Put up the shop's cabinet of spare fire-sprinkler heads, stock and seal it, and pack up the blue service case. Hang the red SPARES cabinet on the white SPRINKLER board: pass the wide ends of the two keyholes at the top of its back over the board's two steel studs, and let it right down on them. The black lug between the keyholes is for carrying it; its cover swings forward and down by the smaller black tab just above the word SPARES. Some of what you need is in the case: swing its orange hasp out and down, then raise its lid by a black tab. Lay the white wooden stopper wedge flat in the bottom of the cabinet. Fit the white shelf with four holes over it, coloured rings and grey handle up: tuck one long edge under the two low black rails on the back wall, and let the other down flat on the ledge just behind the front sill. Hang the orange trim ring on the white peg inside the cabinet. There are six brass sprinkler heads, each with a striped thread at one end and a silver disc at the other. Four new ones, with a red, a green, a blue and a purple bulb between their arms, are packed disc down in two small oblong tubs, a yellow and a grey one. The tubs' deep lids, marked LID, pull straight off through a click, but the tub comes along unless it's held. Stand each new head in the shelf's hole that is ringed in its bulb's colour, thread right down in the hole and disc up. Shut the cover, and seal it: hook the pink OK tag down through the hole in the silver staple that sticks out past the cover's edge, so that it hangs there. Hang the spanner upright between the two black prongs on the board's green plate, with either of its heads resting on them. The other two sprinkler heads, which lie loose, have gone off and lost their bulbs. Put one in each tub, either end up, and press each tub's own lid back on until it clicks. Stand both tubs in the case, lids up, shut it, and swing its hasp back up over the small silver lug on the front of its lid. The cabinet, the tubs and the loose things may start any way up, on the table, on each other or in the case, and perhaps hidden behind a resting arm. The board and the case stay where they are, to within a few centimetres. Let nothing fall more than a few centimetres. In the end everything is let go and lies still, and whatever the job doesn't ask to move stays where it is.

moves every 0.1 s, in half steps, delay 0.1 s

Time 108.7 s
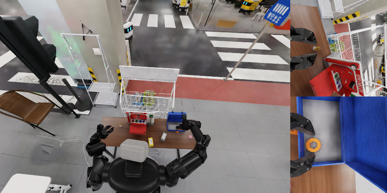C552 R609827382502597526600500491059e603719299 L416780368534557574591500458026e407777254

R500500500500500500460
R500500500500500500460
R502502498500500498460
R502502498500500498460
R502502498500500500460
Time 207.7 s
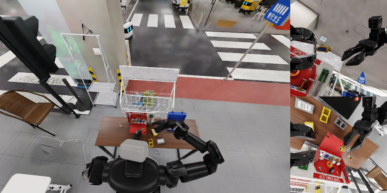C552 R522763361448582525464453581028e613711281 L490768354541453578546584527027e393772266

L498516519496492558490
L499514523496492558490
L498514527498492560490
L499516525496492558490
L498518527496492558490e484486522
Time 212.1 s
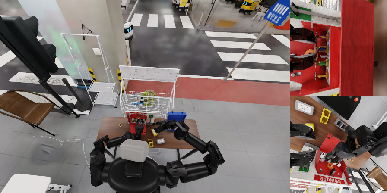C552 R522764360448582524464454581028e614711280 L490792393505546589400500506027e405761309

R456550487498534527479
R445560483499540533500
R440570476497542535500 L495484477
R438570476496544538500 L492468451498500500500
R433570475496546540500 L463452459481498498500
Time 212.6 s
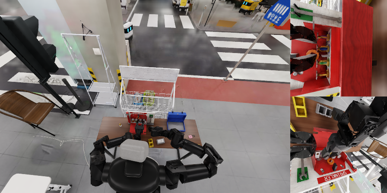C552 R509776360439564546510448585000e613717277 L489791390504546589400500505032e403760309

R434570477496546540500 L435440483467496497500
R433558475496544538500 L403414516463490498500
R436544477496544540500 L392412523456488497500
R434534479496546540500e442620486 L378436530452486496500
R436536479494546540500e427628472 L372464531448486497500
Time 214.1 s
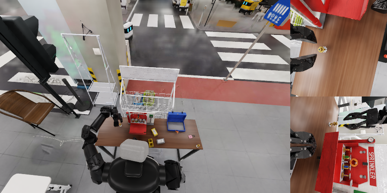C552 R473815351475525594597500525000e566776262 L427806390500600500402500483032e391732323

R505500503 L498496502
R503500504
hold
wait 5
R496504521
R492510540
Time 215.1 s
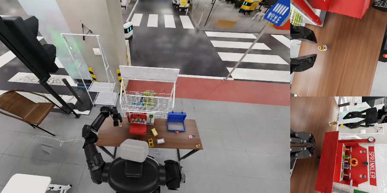C552 R473815352476525594597500525000e566776262 L426806390500600500402500482032e392732324

R492504551
R492500549
R494470528498498500500
R498442509
R499422506498500500500
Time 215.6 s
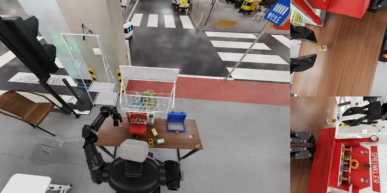C552 R471814360476527593597500525000e564776267 L426806390500600500402500482032e392732324

R499422515496500501500
R499420527e503496514
R501422533498500500500e497498517
R502432540496500501500
R500432547498500500500
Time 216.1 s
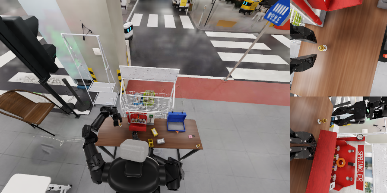C552 R472798365476532592597500526000e566775271 L426806390500600500402500482032e392732324

R502440557498500500500
R503446561498500500500
R504458560498500500500
R503468554498502500500
R502482540
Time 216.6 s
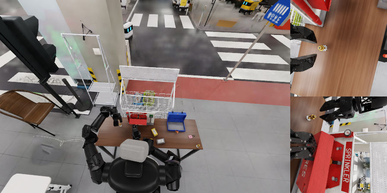C552 R472787378476536590597501526000e563773281 L426806390500600500402500482032e392732324

R502488528
R500494520500498498500
R500496520
R500494520
R500494520498500500500
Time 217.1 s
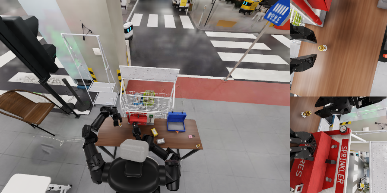C552 R473785384476536590597500526000e561772285 L426806390500600500402500482032e392732324

R501494512
R499494506
R498496502
R498496502
R500496502
R500496502
R500496502
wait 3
R505492487 L502522502
R508486472 L505542503
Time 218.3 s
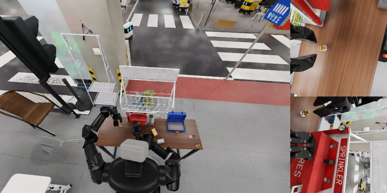C552 R473784386476537590597500526000e561772286 L426806391500600500402500482032e393732324

R508490460 L506550499
R505496458 L504544497
R502502471 L502536498
R499508486 L502532498
R496510493 L501520496
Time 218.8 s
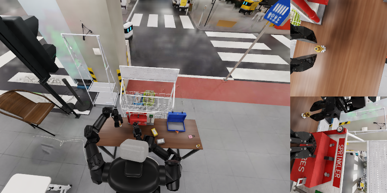C552 R475780380476536590597501525000e563772284 L427815392500600500402500482032e395734325

R496510493 L501510496
R496510493 L502504498
R496510493
R499508494
R499504496 L502504498
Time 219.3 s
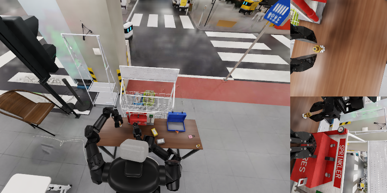C552 R475781379476537590597501526000e563772283 L427817391500600500402500482032e396734325

hold
hold
hold
hold
L500500500500500500469
L500500500500500500469
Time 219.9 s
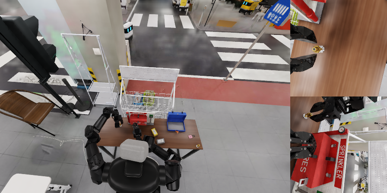C552 R475781379476537590597500526000e563772283 L427817391500600500402500482028e396735325

L500500500500500500477
L500500500500500500486
L500500500500500500486
L500500500500500500486
L500474500
L500450500
L499460506
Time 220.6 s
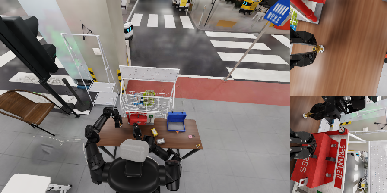C552 R475781379476537590597500526000e563772283 L427815390499600499402499483015e396734325

L497482507
L498496502
L498496502
L498496502
L498496502
L498496502
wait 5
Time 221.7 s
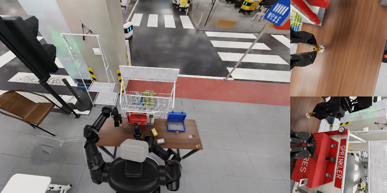C552 R475781379476537590597500526000e564772282 L427811391500600500402500482015e394733325

R535510491493508508540 L524498479497506495490
R570520481488516513540 L546496458494514491490
R607528475483524518540 L572496432492520489490
R622532470478528523527 L585496419489524488490
R635534470476530523516 L594496413489528486490
R634534468478530523508 L592496413489526486490
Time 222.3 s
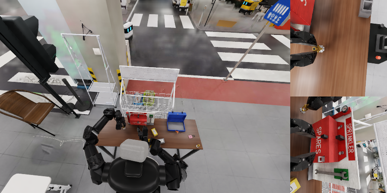C552 R495788373484547587598518508046e574771269 L442809378508599493400508496015e392736322

R634534468478530521500e549478410 L592494413489526486490e502504500
R634536466478530521500e543472413 L594496413489526486490e507500505
R635532472478530521500 L590492414489526488490
R637534473475530519500 L594492413489526486490
R639528481475532517500 L593494415489526486490
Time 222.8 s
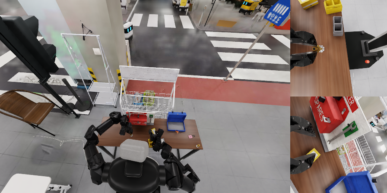C552 R528797365494563578591536478051e587764251 L465806357518597481404521516015e394738322

R642526485475532516500 L589496416489526486490
R645526490472534512500 L572496432490520490490
R646526494471534510500e526472497 L556496443492516491490e525498513
R645522498471534510500e524476505 L528500470495508497490e510490510
R647522498471534510500 L510500490
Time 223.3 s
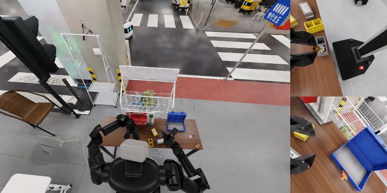C552 R561804360503581559574538445051e597755246 L483805340522593470410532530015e401741324

R647520500471532510500
R645518500471532510500
R648518502473534508500
R645518500471534510500
R643518501471534510500e535448560
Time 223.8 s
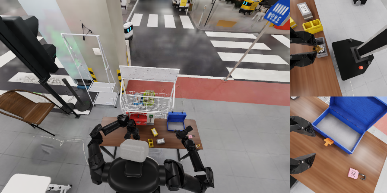C552 R595811358507594533551525418051e603748254 L483805340522593469410531530015e401740325

R643518501471534510500e533444571
R643520499471532510500
R638518498471532510500
R613512503477528509500 Le497490505
R585506507485524507500 Le497490505
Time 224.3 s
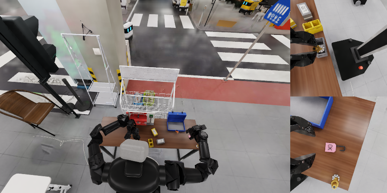C552 R628817355502600505526504404051e607739272 L484805339522592469410532530015e401740325

R544500507493512506500e493480555 L496500503
R514496507e500484520
R505496505
R503498504
R503498504
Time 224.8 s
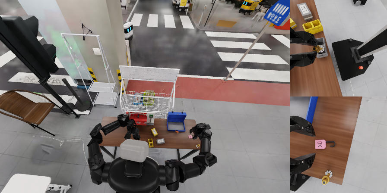C552 R635818356499600500519500402051e606736282 L484805340522593469410531531015e401739325

hold
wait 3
L500506500
L500512500502500498490
L500516498
L499514496
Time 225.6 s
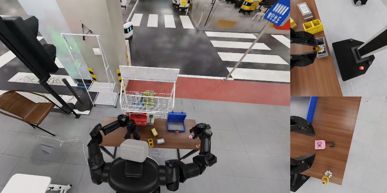C552 R636818356499600500519500402051e606736283 L484806340523593470410532531015e401740325

L500508498
hold
L498502502
L495502505
L498502502509500506490
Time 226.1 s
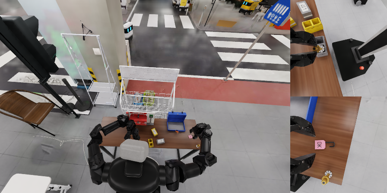C552 R636818356499600500519500402051e606736283 L483808340523593470410532530015e401740325

L504504497517500513490
L510502488519502514490
L509504486517502515490
L508502488510502508490
L506500491
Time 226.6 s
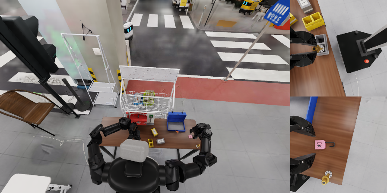C552 R636818356499600500519500402051e606736283 L484808340513598483407518533015e401741324

L501502496
hold
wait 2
L503508493509500506490
L506516491517500515490
L511518483517502515490
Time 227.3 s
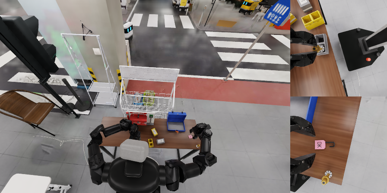C552 R636818356499600500519500402051e606736283 L484810340509599488407512534015e401741324

L511518485512502510490e512492510
L506514491508502507490e507484513
L504510497505502505490
L504510497505500503490
L502512498
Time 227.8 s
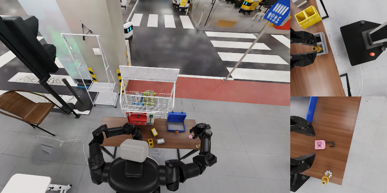C552 R636818356499600500519500402051e606736283 L485814337501600497406502535015e404741326

L503514495503502504490e506488509
L504510497e506482511
hold
hold
hold
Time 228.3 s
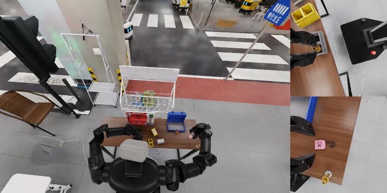C552 R636818356499600500519500402051e606736283 L486816337499600499407500536015e405740327

hold
R498520500 L502500502502500500514
R498542500500498498500 L502500500502500500514
R496546499 L502482500500500500512
R498538498 L500464500500500500506
R500530500 L501454504e493462516
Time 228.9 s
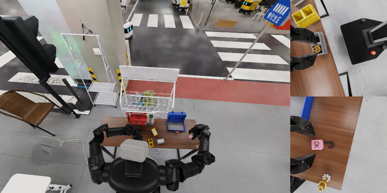C552 R636825356500600500520500402051e604738285 L486814336499600499407500536026e405739327

R500526500 L499456504e493458516
R498514500 L495476507
R498504500 L495494505
L496502501
L496500501
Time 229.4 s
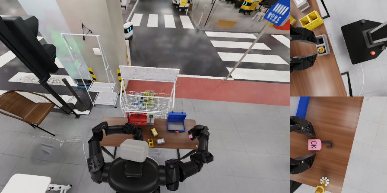C552 R636829356500600500520500402051e603739287 L487807337500600499407500536027e404733329

L496500501
hold
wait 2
R500500500500498502460
R500500500500498500460
R502500500500500500460
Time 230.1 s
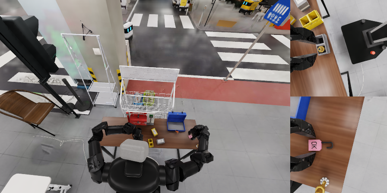C552 R635828357500600500520501402038e602739287 L486807337500600499407500536027e404733329

R501504494500500500468
R501504496500500500468
R501504496498500500468
R501478496
R501454496
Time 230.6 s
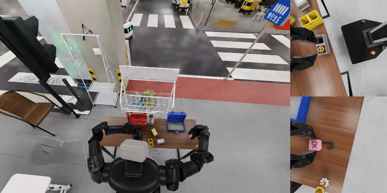C552 R635828356499600500520500402033e603739287 L486807337500600499407500536027e404733329

R503460504
R501482506
R499496504
R499496504
R501496506
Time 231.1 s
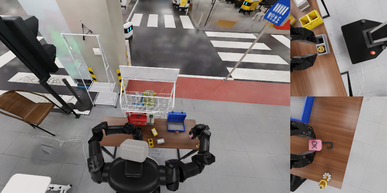C552 R635823356500600499520499402033e604738284 L486807337500600499407500536027e404733329

R501496506
R501496504
hold
hold
hold
hold
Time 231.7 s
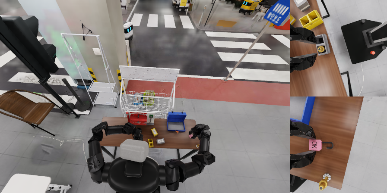C552 R635823356500600500520500402033e605737282 L486807337500600499407500536027e403733329

R474494495507494492490 L472494512500494500500
R447490489514488487490 L441490523500488500500
R415492475519480482490 L421484533500484500500
R401494468520476479490 L415480534500484498500
R386490465522474477490 L406476540500484498500e426460467
R380490464524472477490e517460423 L398476542500482498500e427458462
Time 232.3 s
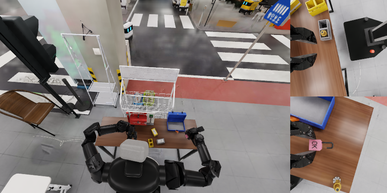C552 R621819355513598518531513406033e611735262 L469804344499600499403500524027e390729323

R370488466526470476490e505480436 L393476545500480500500
R366488467525472474490 L389476544500478500500
R359488479526472476490 L389474548502478500500
R356488485526472478490 L387474548502480500500
R361484499528472478490 L393476545500480500500
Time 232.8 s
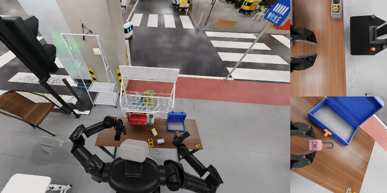C552 R591814350530583546557523421033e609736248 L440798354499600499400499507027e374720313

R362484506528472478490 L397478544500480498500
R362482513530472477490 L418482538500484498500
R358482515530472475490 L431484531502486500500
R357484518532472475490e415586485 L466490515502492500500
R359484519531472473490e412578490 L489494506
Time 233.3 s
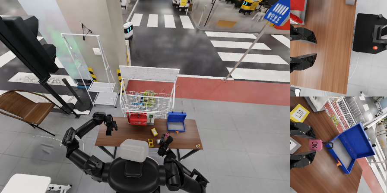C552 R559807354532558575581525446033e595755245 L419794363499600499400499493027e368716306

R363486527529472473490 L504498501
R363484539529472473490 L504498501
R368480552531472473490
R372480560531472473490
R378482562529474473490e428538548
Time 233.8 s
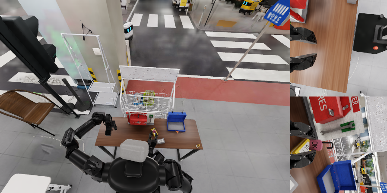C552 R525801364521525594596514474033e576771248 L418794363499600500400499492027e367715306

R382482560529474473490e431532549
R406488546522480479490
R428490538517484484490
R459492521511492492490
R485496507
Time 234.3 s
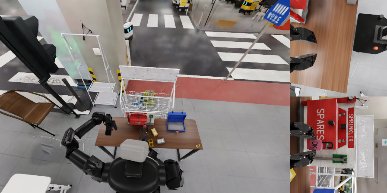C552 R502797376506503600600499494033e563777259 L418794363500600500400500492027e367715306

hold
hold
hold
R500498508
R502500518
R503500522
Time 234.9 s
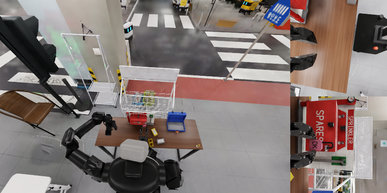C552 R501797377506502600600498494033e562777260 L419794363500600500400500492027e367715306

R505498523
R505498522502498500490
R505500522
R505500513
R504500507
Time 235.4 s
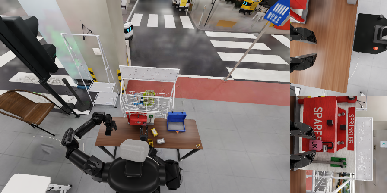C552 R501797382505501600600498495033e562777263 L419794363500600500400500492027e367715306

R500504502
R502510502
R502514502
R500516502
R498510502
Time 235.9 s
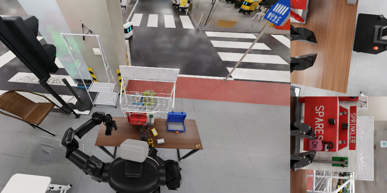C552 R502799382505501600600498495033e561777264 L419794363500600500400500492027e367715306

R498510500
R500510500
R500514500e502498512
R498508500e504498511
hold
